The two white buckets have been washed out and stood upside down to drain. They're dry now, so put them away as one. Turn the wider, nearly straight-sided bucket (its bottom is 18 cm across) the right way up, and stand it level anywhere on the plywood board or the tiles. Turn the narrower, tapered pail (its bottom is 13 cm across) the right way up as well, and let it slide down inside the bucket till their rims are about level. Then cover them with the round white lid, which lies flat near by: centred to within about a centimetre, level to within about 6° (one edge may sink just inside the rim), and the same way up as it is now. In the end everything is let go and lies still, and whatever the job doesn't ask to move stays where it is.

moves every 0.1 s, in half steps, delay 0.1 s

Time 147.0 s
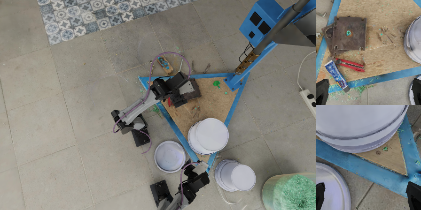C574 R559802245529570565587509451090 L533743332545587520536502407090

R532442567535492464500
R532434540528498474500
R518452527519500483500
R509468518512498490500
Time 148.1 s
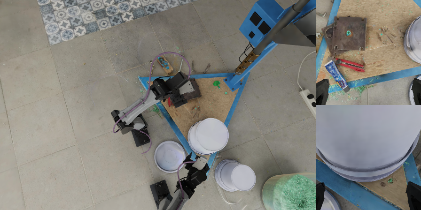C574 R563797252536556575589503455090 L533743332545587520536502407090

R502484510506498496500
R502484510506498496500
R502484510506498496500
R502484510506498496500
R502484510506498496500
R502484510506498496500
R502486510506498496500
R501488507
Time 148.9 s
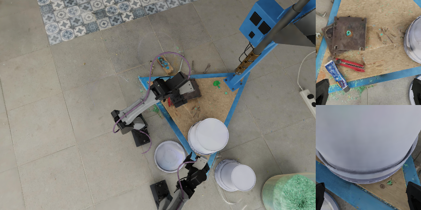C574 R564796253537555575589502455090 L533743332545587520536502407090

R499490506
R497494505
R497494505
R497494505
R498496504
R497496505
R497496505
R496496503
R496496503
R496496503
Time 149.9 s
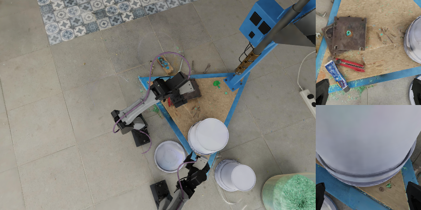C574 R564795253537554576589502455090 L533743332545587520536502407090

R496496503
R496496503
R503496517
R510498529
R517496537
R524490538
R531484542503504495500
R534486545503506495500
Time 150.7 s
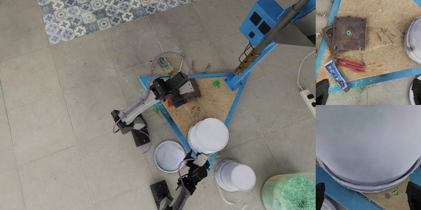C574 R565796259534555577591504458090 L533743332545587520536502407090

R542490556502506496500
R548490566502506496500
R557490583500506496500
R560490596501506494500
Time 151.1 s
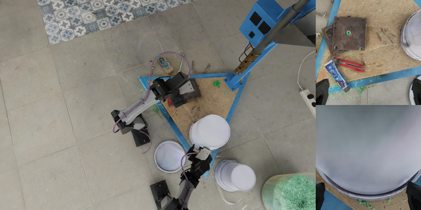C574 R570796268533555577591504458090 L533743332545587520536502407090

R566490603503506495500
R566492603502506496500
R566496603502506496500
R564498602499506497500
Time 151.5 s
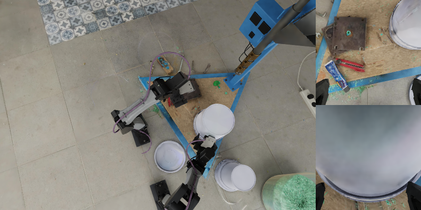C574 R579795286534552578591503458090 L533743332545587520536502407090

R558506600496506498500
R556512596495506502500
R550516584493506501500
R546520574492506503500
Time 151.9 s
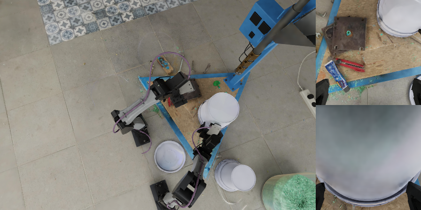C574 R588793303535550579591503458090 L533743332545587520536502407090

R537522556492506503500
R531524546492506503500
R519526525492506503500
R511526510492506503500
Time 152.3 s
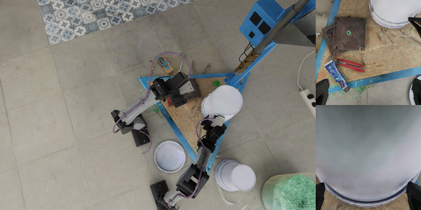C574 R592793312535551579591503458090 L533743332545587520536502407090

R504526500492506503500
R505524498492504503500
R507524499493504501500
R507522499493504501500
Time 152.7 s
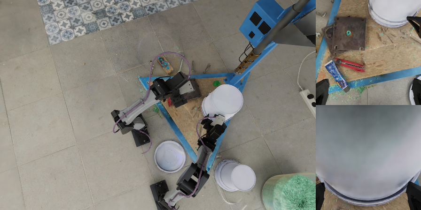C574 R592794312535551578590503458090 L533743332545587520536502407090

R506522501493504501500
R507522499493504501500
R506520501493504501500
R506520501493504501500
R506520501493504501500
R508520502496504500500
R508518502496504500500
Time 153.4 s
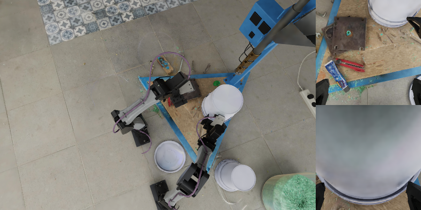C574 R592794312535552578590503458090 L533743332545587520536502407090

R508518502496504500500
R508518502496504500500
R508518502496504500500
R508518502496504500500
R506516501496504500500
R504510500
R503506499
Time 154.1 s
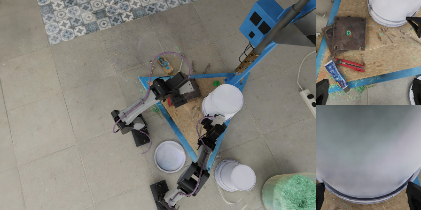C574 R593795312536553577590502457090 L533743332545587520536502407090

R503506499
R503506499
R501506498
R501506498
R501506498
R501506498
R501506498
R501506498
R501504498
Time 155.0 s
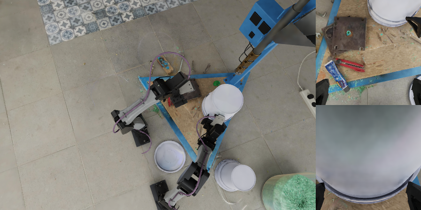C574 R593796312536553577590502456090 L533743332545587520536502407090

hold
hold
hold
hold
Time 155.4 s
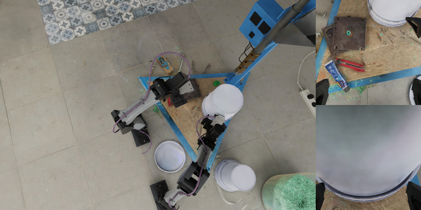C574 R593797312537554576589502455090 L533743332545587520536502407090

hold
R502480472497496501500 L527514473495518502500
R503464444494494499500 L555528447488536505500
R514440393487490498500 L587546422486552506500
R526412355485486495500 L606558409484558506500
R533398331486484493500 L613558406486556502500
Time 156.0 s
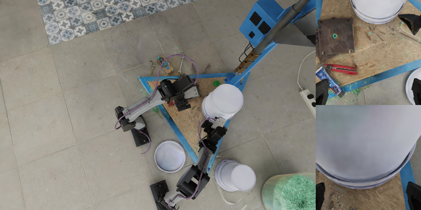C574 R596792300535559573590500456090 L542749323543590506516498401090

R527408326483480494500 L613558404487554500500
R503436324480476499500 L613558399486552497500
R487456325479474503500 L613560395487552496500
R476464321480474504500 L616560385486552493500
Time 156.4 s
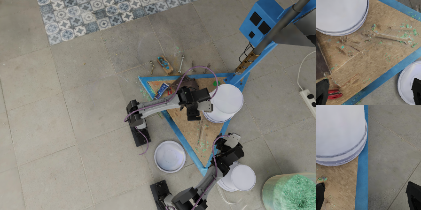C574 R606775273537561570590493458090 L559761307538592488490491401090

R467462321485476504500 L619558378483554489500
R461464328488476503500 L621558370480556486500
R459466338492478503500 L621558365477556484500
R461472352496478500500 L615560360473558482500
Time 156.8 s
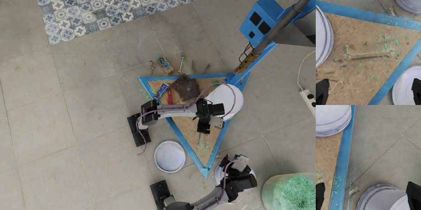C574 R608769242536566566591490460090 L576774288532590471464484408090

R464472363499478497500 L612564357469562481500
R472480371503478495500 L607568354463564475500
R478490376505480494500 L605572353459568471500
R491522380508478497500 L599576359449572464500
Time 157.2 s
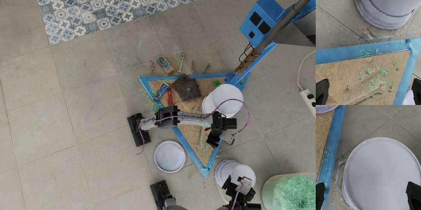C574 R609766217537567564591487461090 L592789268526583450438475426090

R506558383512476503500 L600576366440576455500
R511604403518472509500 L588566396431574444500
R509628422524468510500 L576554421426572437500
R498638463529466510500 L552526452428562434500
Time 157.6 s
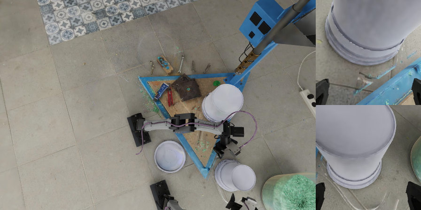C574 R615782195530567568594493466090 L607807252518561423413473458090

R493634492532468507500 L543504476430552433500
R485604531531472504500 L522482491441538443500
R482574551530478503500 L514472489450530451500
R487526545523486498500 L501470485465522467500
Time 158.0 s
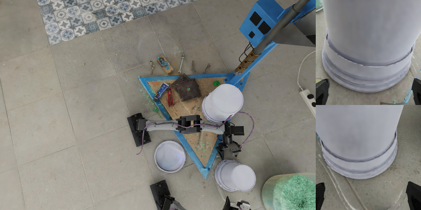C574 R615806194515562577598503478090 L613811251516534407403490480090

R491496538520492496500 L496476485475516479500
R489484523517496497500 L494486490484510488500
R486486515515498501500 L492494494487508494500
R484486514514500503500 L489500495489508499500
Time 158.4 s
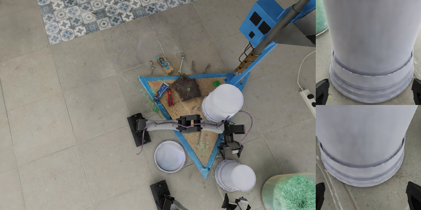C574 R615808197514559579598501482090 L615808250515527405401498484090

R484488514513500504500 L489498495491506500500
R484488514513500504500 L489498495491506500500
R482488514513500504500 L489500495492506503500
R482488514513500504500 L488500497492506503500
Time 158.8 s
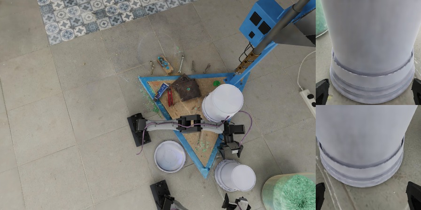C574 R616808197514559579598500482090 L615808250515526405401499484090

R482488514513500504500 L488498497492506503500
R482488514513500504500 L488498497492506503500
R482488514515500505500 L489500495492506503500
R480490513513500506500 L488500497492506503500
R481492511510500507500 L488498497492506503500
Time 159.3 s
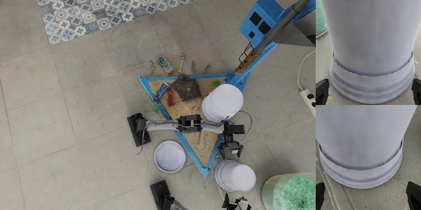C574 R616807198515558580598499482090 L615808250515526405401499484090

R480494510510500507500 L488500497492506503500
R480494510510500507500 L487498494492506503500
R483488525510500507500 L492494480492506503500
R489484541510500507500 L494490466492506503500
R490484548510500507500 L495490460491506505500
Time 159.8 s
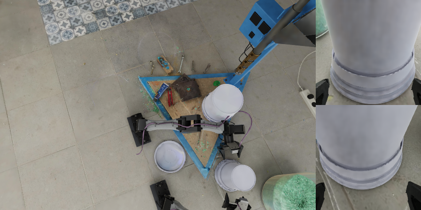C574 R616807199514558580598500482090 L615808249515525405401500484090

R493480550508500506500 L493492454493506505500
R492476539511500505500 L488496456493508505500
R491470531512502503500 L485498462493508505500
R487468527514500503500 L483498467493508505500
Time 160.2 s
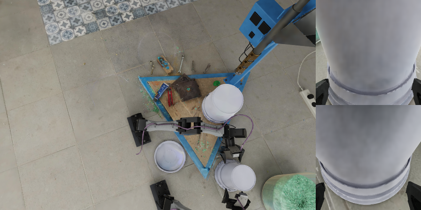C574 R616808205512557581599503484090 L615806243513524404401500486090

R484466528514500503500 L480498468493510505500
R476464522516498503500 L463498453493514505500
R464462518518498504500 L448496433490518506500
R454460513522498506488 L431492413490520506487
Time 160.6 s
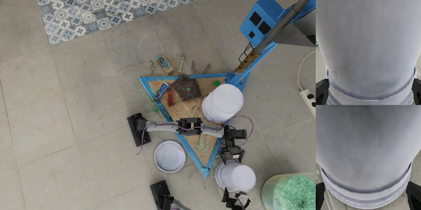C574 R616808205512556582599503484090 L615806242514523404401501486090

R445456509525496508488 L417488395491524509487
R439454511527496509487 L406486379491528509487
R449454522525494508493 L416484384491528509494
R448452528527494509495 L407482375489532508500
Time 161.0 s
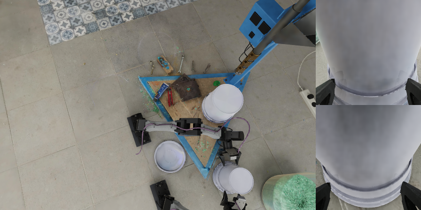C574 R612807200512555583598505482076 L611807239514523404401502486075

R457452539525494508500 L416482384489532508500
R450448543530494508500 L406478377490534506500
R457448548530494508500 L411478381490534506500
R459448551529494510500 L415478387490532506500
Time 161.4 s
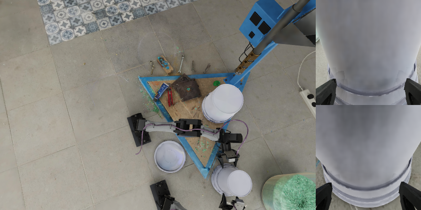C574 R609807197512554583598505482074 L609807236514522403401502486074

R457442552531494510500 L407472375488536505500
R457442557531494510500 L409472380488536505500
R460444559531494510500 L413474382490536506500
R465442563531494510500 L415474387491536505500
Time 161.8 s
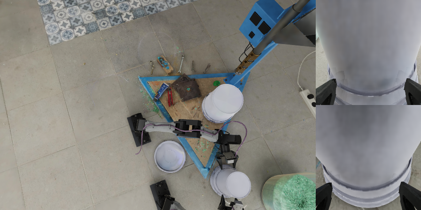C574 R607807195513554583598505482074 L607807235514522403401502486074

R469424567533492509500 L418452389488534503500
R469424567533492509500 L418452389488534503500
R471424568533492509500 L420454390488534503500
R478410569534492508500 L425434390485534499500
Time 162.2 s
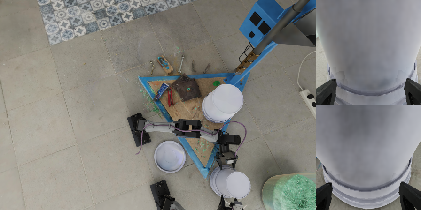C574 R607806195512553584598506482074 L606806234514521403401500486074

R478412569534494508500 L425434390486534497500
R475416570534494508500 L425436390486536497500
R475424570531494509500 L426438391486536493500
R475428570533496509500 L426438391486536493500
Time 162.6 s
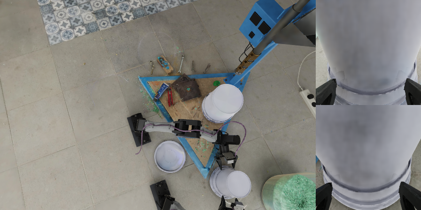C574 R607804195511553584598506483074 L606806234515521403401498485073

R475430570533496509500 L426438391486536493500
R475430570533496509500 L426438391487538494500
R475432570533496509500 L426438391487538494500
R475432570533496509500 L426438391488538492500
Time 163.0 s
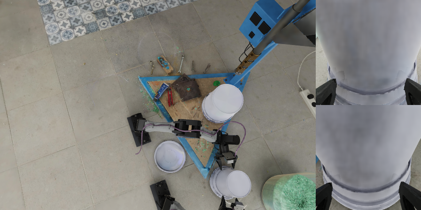C574 R607804195511553584598505483073 L606806234515520403401498484073

R475432570533496509500 L426438391488538492500
R476432568533496509500 L428438392487538494500
R475432570533496509500 L428438392487538494500
R475432570533496509500 L426438391487538494500
R475432570533496509500 L428438392488538492500
R500500500500500500500 L500500500500500500500
hold
R500498504 L495498491
R497496507 L494498490
R495494506 L495496491
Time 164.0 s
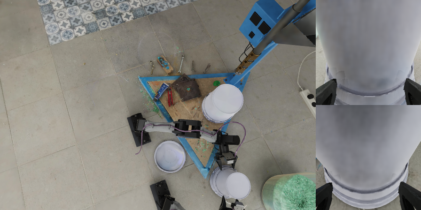C574 R608804195512554584599503484073 L606806234515521403401498484073

R495494506 L494496490
R490496511 L492496485497506501500
R487496514502500501500 L488496479497508501500
R485488522505498503500 L482488469496510500500
R483478530510498503500 L477480460494514499500
R483458540515498505500 L467464444493520497500
R481440553522496506500 L457446428492526494500
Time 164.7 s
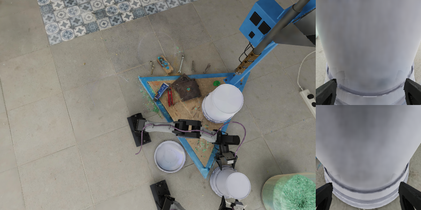C574 R608805195512554583599503483073 L606806234515521403401498484073

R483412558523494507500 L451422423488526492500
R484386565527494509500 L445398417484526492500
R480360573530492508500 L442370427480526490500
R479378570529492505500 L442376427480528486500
